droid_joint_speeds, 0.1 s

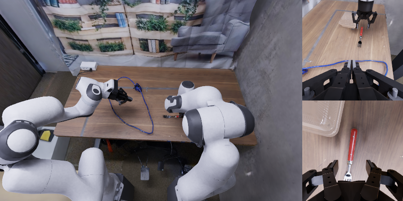R joints 19 11 -13 -140 5 151 38, 484 -203 79, 0 0 -100, -99 -15 0, 55. L joints 100 36 -97 -143 -23 142 56, 488 148 236, 13 -76 -64, -99 -17 0, 1. Camera -92 -20 1096, 55 2 -83, 4 -100 -1

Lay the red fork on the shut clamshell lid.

[0.00, -0.01, 0.00, -0.01, 0.00, 0.00, 0.00, 0.35, 0.00, 0.00, 0.00, 0.00, 0.00, 0.00, 0.00, 0.99]
